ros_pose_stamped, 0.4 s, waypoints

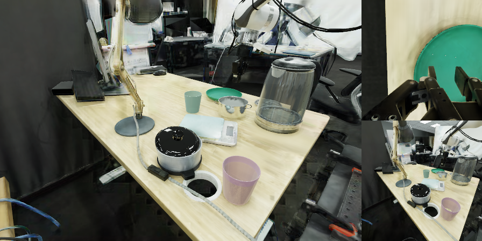R 670 -265 85, 0 22 -98, -8 97 22, 33. Camera 201 538 340, 66 -58 -48, -67 -74 -1
pose: {position: {x: 0.6705, y: -0.2653, z: 0.0854}, orientation: {x: -0.040, y: 0.993, z: 0.109, w: 0.005}}
gripper: {position: 0.0327}

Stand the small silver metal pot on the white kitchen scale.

pose: {position: {x: 0.6389, y: -0.1853, z: 0.1056}, orientation: {x: -0.268, y: 0.962, z: 0.055, w: 0.003}}
gripper: {position: 0.0321}
